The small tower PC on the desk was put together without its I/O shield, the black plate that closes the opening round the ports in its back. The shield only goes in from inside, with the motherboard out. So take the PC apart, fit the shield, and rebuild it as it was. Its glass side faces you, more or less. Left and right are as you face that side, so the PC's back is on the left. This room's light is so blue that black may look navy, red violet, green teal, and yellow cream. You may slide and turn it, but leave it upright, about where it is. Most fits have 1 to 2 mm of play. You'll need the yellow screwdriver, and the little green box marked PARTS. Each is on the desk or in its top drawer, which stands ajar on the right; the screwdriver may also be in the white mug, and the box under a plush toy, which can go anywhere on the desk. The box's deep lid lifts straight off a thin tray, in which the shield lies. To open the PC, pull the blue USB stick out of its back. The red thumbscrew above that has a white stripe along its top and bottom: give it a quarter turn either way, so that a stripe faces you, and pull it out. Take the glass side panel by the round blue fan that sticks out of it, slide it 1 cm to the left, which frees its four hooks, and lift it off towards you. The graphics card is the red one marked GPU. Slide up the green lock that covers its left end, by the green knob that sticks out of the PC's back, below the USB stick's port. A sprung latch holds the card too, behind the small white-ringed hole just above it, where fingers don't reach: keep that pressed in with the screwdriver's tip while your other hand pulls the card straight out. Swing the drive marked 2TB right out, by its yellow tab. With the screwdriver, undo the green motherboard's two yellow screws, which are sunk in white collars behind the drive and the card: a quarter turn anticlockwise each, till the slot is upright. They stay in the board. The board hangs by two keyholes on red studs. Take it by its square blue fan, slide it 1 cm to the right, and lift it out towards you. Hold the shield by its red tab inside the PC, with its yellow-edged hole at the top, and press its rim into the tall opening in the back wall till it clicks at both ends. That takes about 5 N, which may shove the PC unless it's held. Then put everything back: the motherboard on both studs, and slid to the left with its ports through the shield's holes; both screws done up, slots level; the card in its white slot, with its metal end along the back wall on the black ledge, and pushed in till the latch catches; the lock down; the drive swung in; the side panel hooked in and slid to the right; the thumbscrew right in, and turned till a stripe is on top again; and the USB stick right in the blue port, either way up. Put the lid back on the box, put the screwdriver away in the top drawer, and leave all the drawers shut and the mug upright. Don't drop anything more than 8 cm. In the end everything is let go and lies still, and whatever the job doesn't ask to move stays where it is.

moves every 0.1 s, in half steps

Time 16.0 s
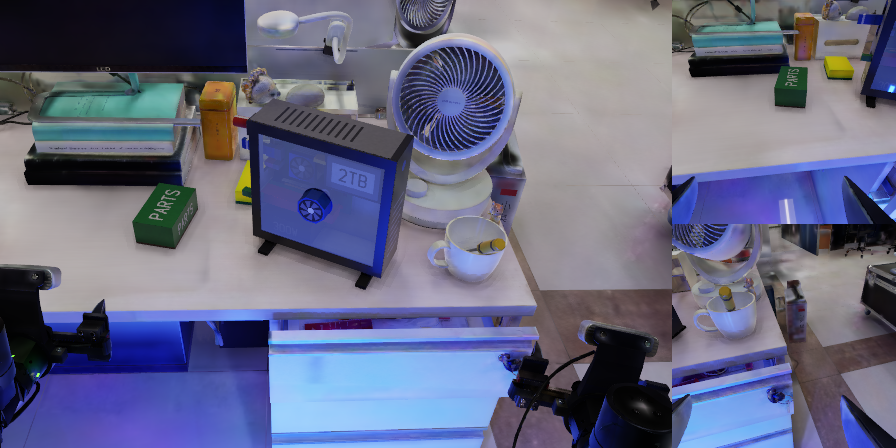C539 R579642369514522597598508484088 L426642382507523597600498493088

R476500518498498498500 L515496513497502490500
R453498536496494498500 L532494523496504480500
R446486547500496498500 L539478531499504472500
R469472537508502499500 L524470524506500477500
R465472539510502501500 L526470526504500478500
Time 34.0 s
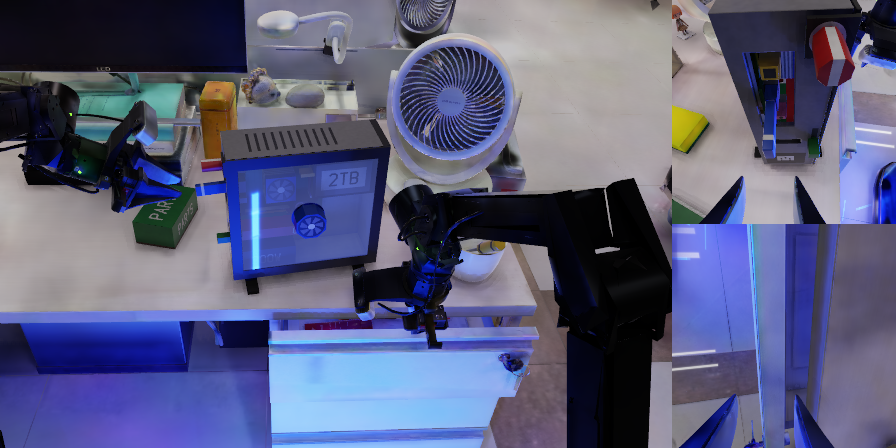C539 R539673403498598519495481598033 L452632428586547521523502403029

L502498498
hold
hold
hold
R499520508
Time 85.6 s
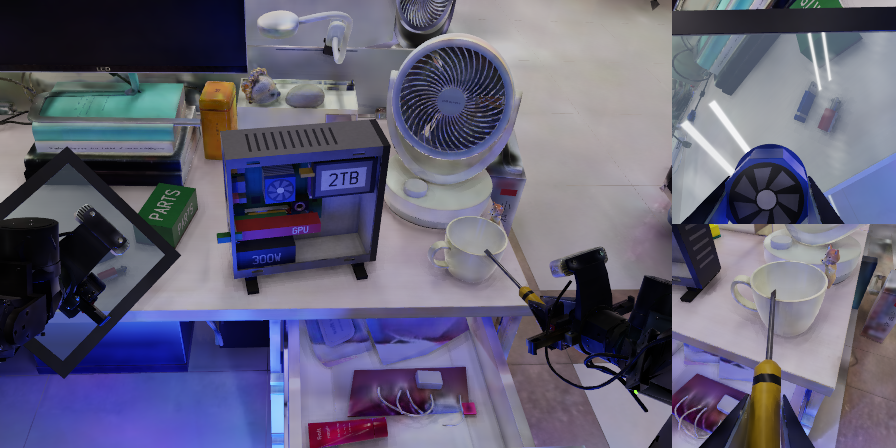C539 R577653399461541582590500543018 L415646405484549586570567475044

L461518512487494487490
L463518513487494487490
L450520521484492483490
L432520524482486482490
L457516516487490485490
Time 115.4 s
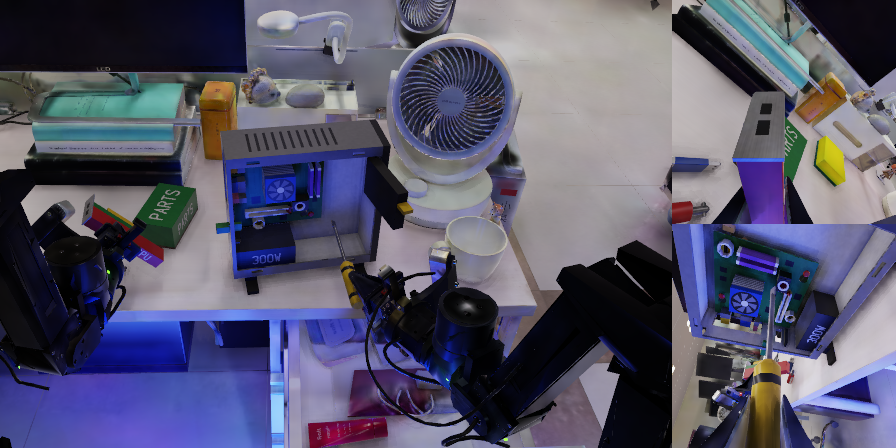C539 R512640395440509579526596509018 L428647424491513599573433516018

L475486532500508522490
L464482544500508526490
L447478553499508530490
L471488533498508520490
L475492532498508520490
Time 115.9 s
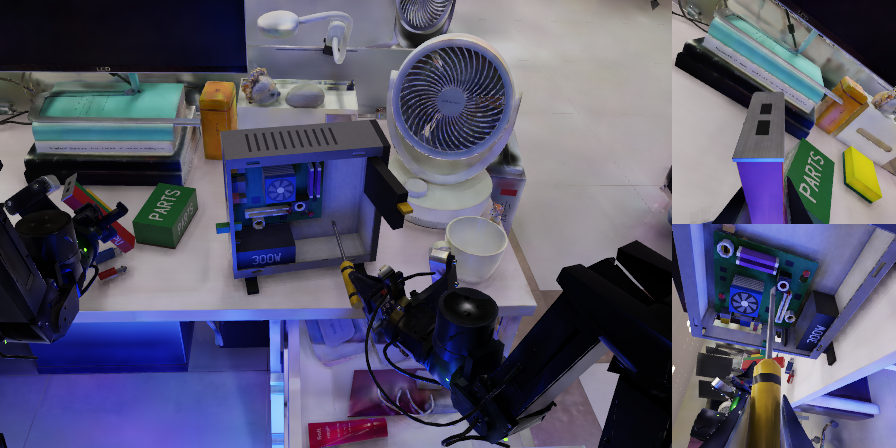C539 R512640395440509579526596509018 L418645432491515599583446515018

L464486544498508526490
L447482553499508530490
L449488553499508532490
L453492555499510532490
L453490553499510532490
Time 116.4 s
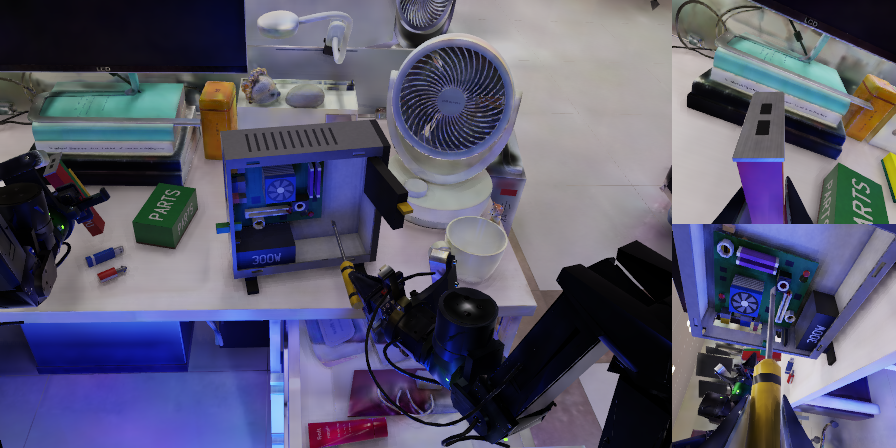C539 R512640395440509579526596509018 L405644444491516598593466514018

L451490553499510532490
L449494553499510532490
L452496551497510530490
L456500548499510530490
L462502546501510528490
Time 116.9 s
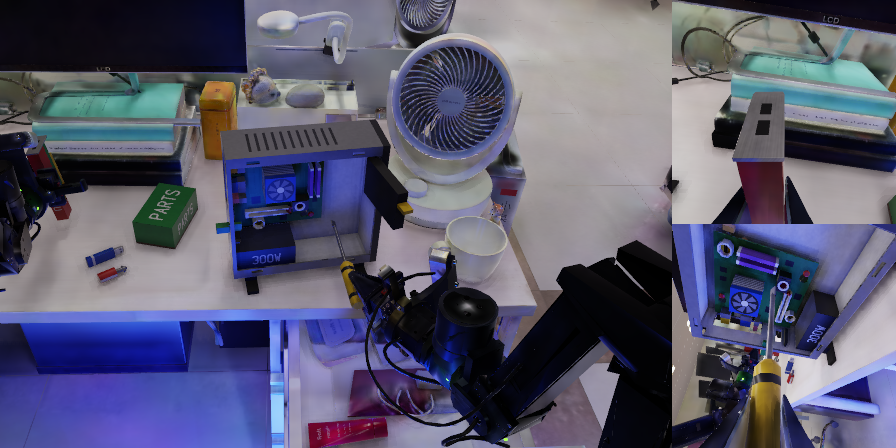C539 R512640395440509579526596509018 L393646455492518598599487510018

L467504539500510524490
L473496533502508520490
L482492524503506516490
L491500515503506512490
L499506510503506508490
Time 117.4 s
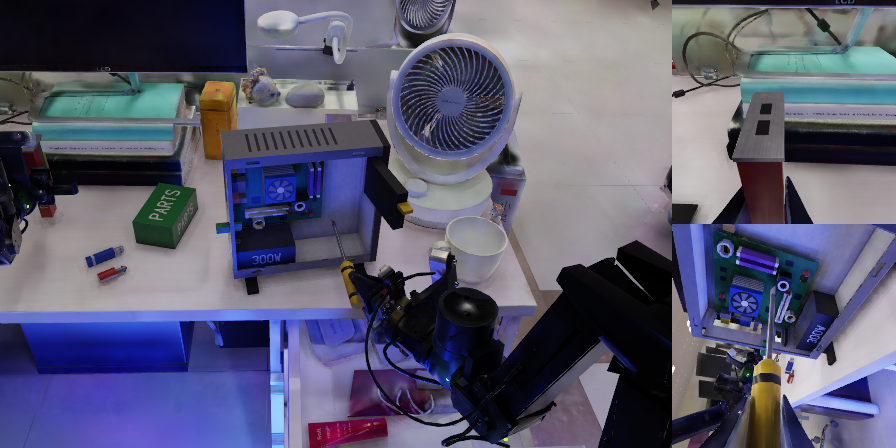C539 R512640395440509579526596509018 L387649460493520598600498508018

L499506510505504506490
L499498510506504503490
L499494510509504505490
L497494508507504505490
L499498508507504505490
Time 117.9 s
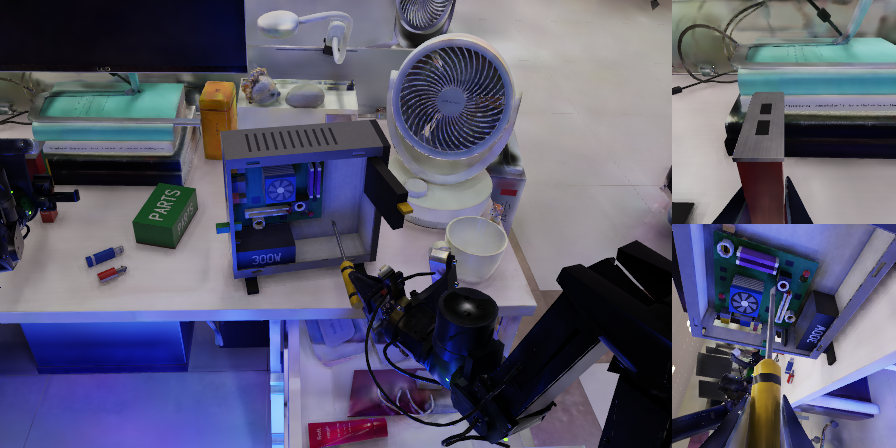C539 R512640395440509579526596509018 L387652461493519598600500507018

L499498506504504504490
L498498504
hold
hold
hold
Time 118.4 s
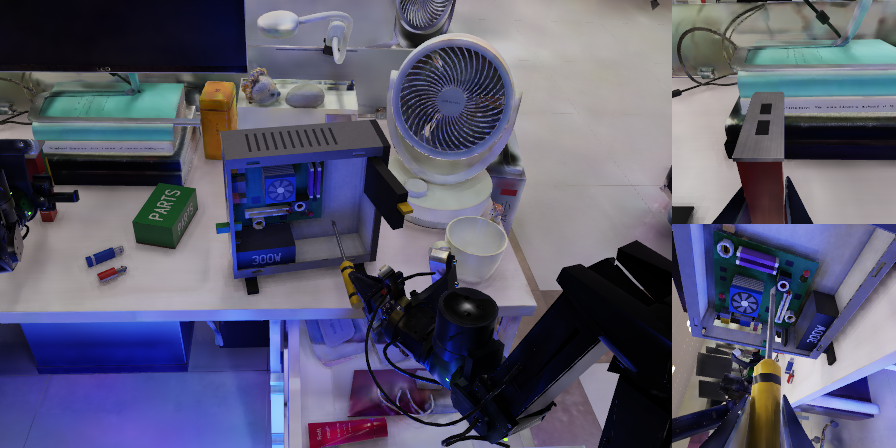C539 R512640395440509579526596509018 L387652462494518598600500506018

hold
hold
hold
hold
R497484506503500484490 L500498500500500500516
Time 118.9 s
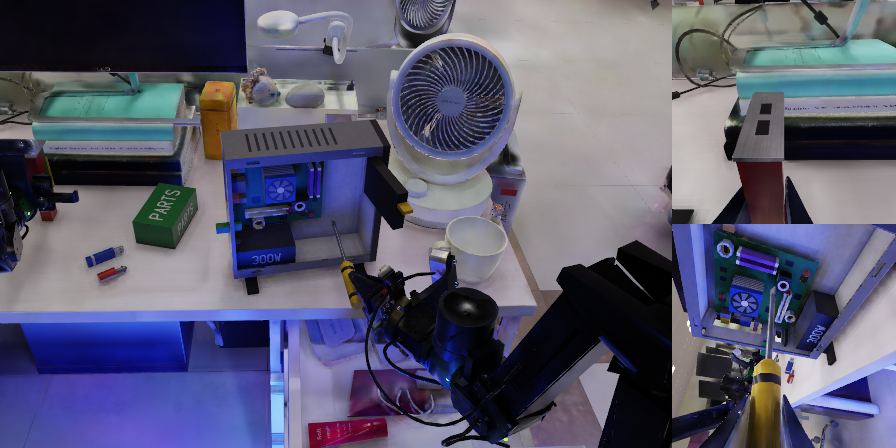C539 R512639395440509579527596509018 L387652462495517598600501505019

R495466513507500469490 L500498500500500500516
R494458517508502461490 L502494480500500500514
R497470516506504455490 L504486459
R497472516504504455490 L503474447
R497472516506502455490 L503462449506500501500
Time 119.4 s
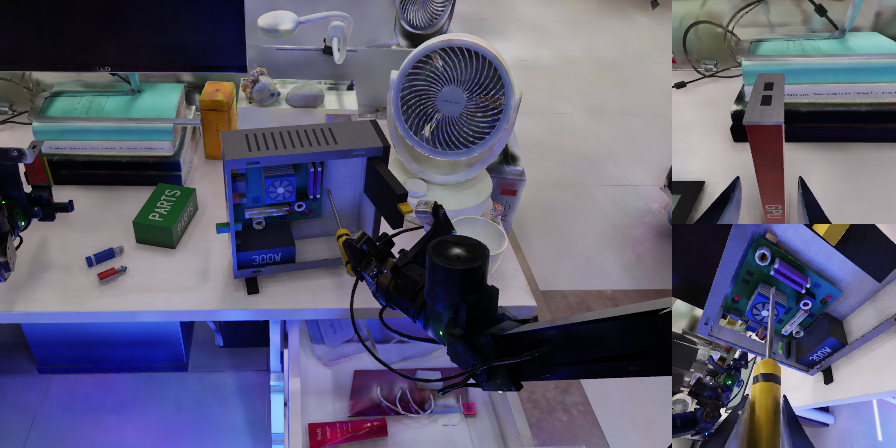C539 R510628399444519580552584517018 L387652454494520598600500506033

R501488510503502470490 L505472469
R499488514502502474490 L505482491
R498484518502502476490 L504488500
R496474520504502476490 L504490500
R501488510503502484490 L504488500
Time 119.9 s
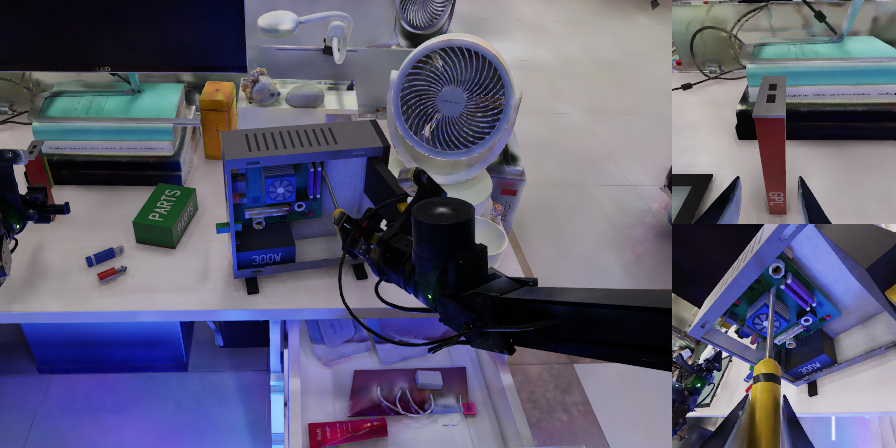C539 R508623402448527581567571519018 L387650452494519598600501506033

R501498512501502492490 L504490500
R499502516 L502490500
R498500520 L502494500
R498498520
R498496518
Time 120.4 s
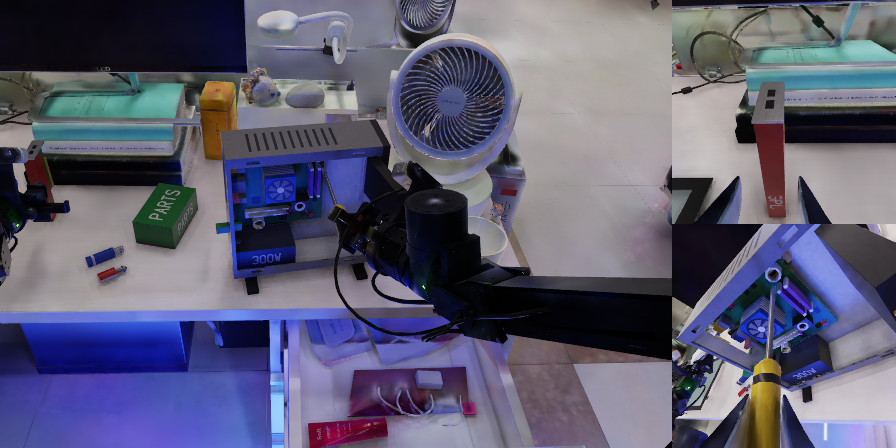C539 R508624405449528581569570519018 L387649452494518598600501506033

R498494518
R497494514
R499494510
R501494506
R500494504
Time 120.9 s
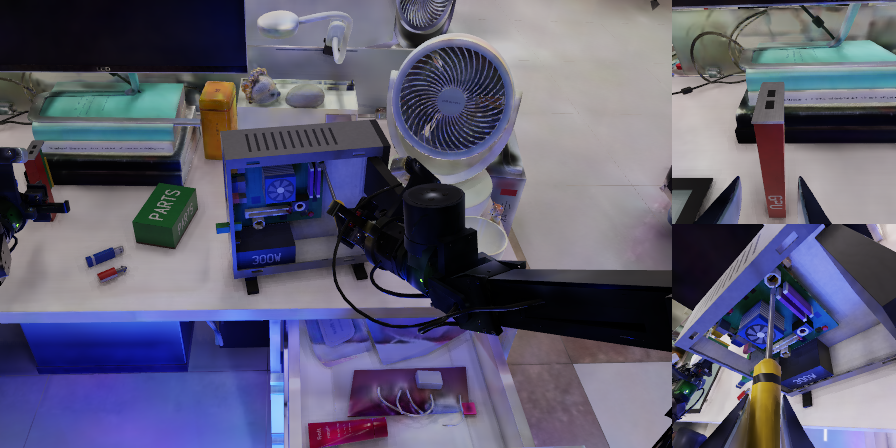C539 R508624407449528582569570519018 L387649452494518598600501506033

R500496502
R500496504
R500496502
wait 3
R496500504498500498490
R493500509496500496490
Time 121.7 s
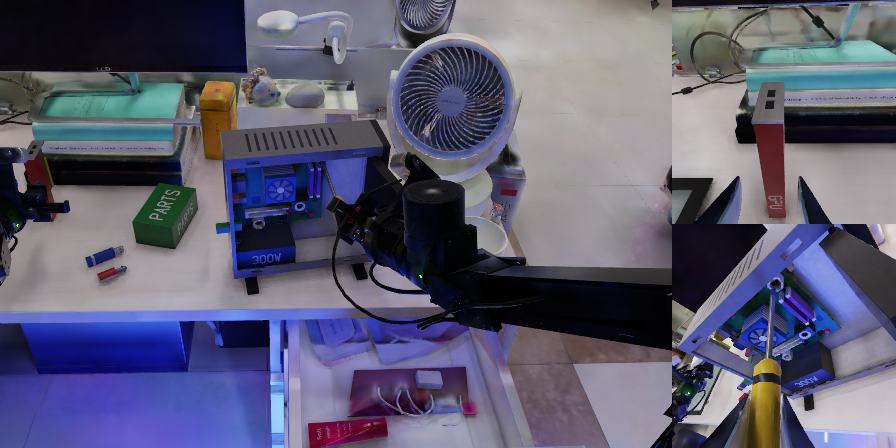C539 R507622408449528582569570519018 L387649452494518598600501506033

R493502511495500494490
R493506509493500495490
R493506509495500494490
R495506509
R499506506
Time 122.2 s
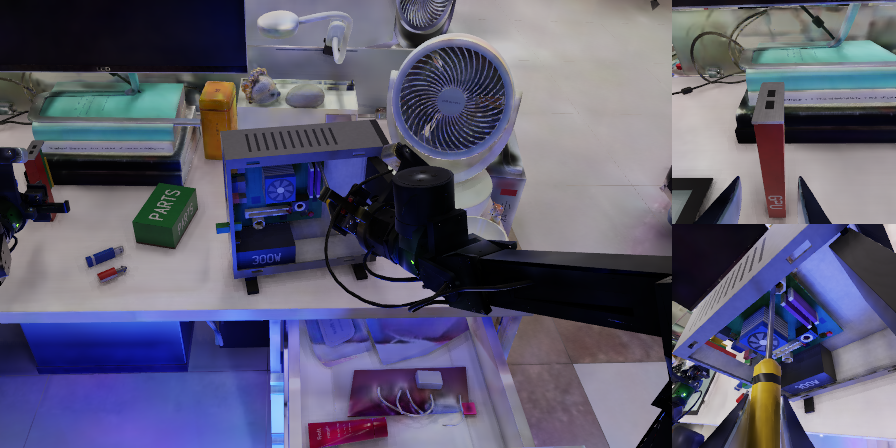C539 R506622411450531581571568518018 L387649452494518598600501506033

R499506506
R499504506
R501504508
R501504508
R501504508
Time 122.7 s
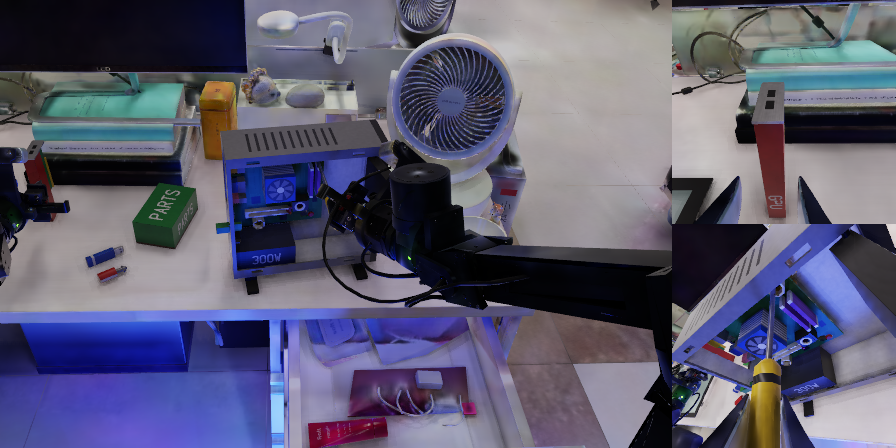C539 R505623412450531581571568517018 L387649452494518598600501506033

R501504508
R501502508
R499502506
R499502506
R499502508
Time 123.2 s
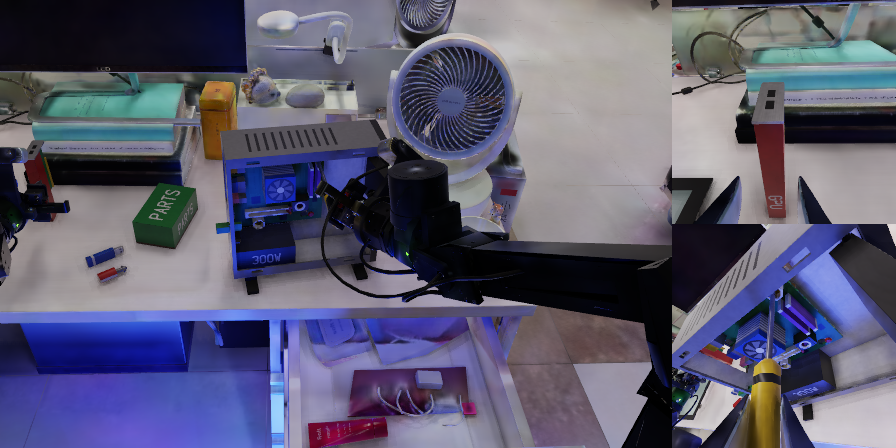C539 R505623414450532581571568517018 L387649452494518598600501506033

R499502508
R500500500
R500500500
R502500498
hold
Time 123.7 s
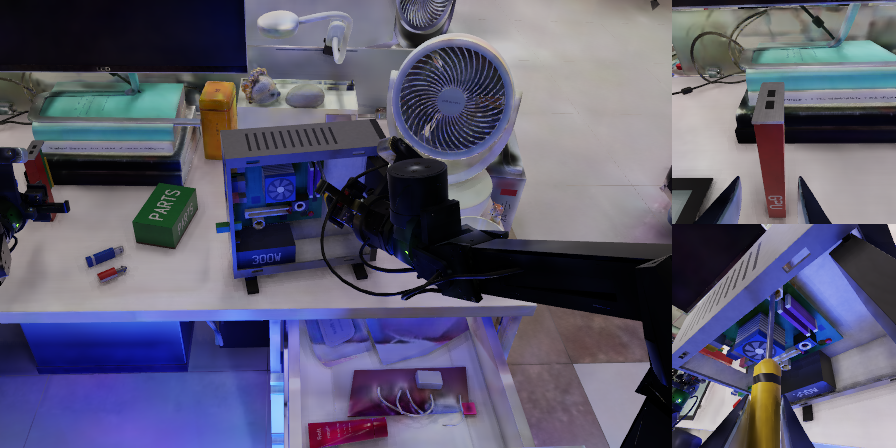C539 R505623414450532581571568517018 L387649452494518598600501506033

R504500496
R504500496
R504500496
R502500496
hold
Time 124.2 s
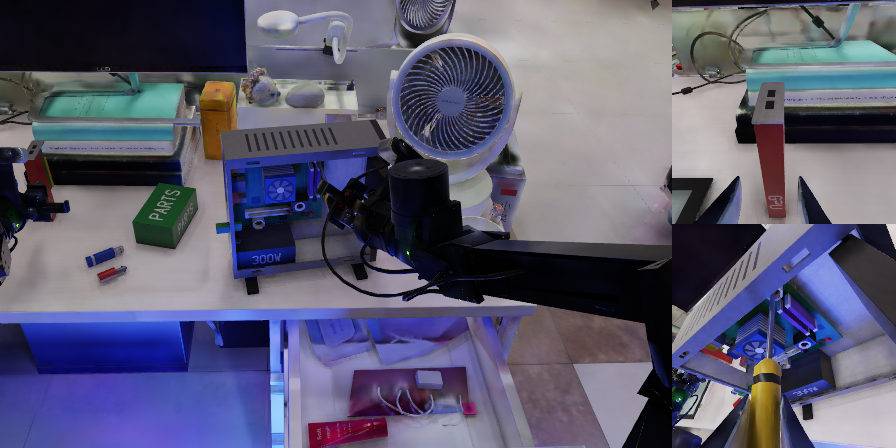C539 R505623414450532581571568517018 L387649452494518598600501506033

hold
R502500498
R500500500
hold
R500500502
R500502504
R500502504
R500500504505502486490
R500500504507502469490
R500500502508502459490
